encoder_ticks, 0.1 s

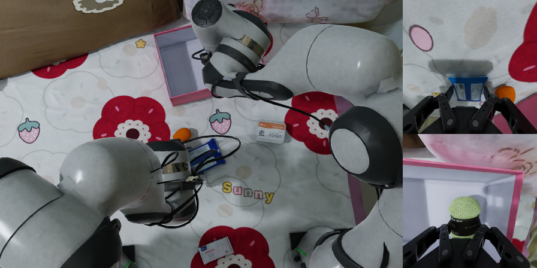R joints -1 31 27 -112 -39 134 42, 572 -92 62, 11 -22 -97, 16 -96 23, 64. L joints -24 11 -18 -154 -133 163 -21, 284 32 4, 16 -48 -86, 93 36 -3, 81. Camera 113 26 1111, 22 -2 -97, -7 -100 0
2033,2405,2358,771,1600,3569,2523,64,1771,2172,1847,295,533,3905,1804,81

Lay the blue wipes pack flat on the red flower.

2054,2441,2335,789,1564,3595,2558,29,1773,2175,1851,292,529,3894,1815,71
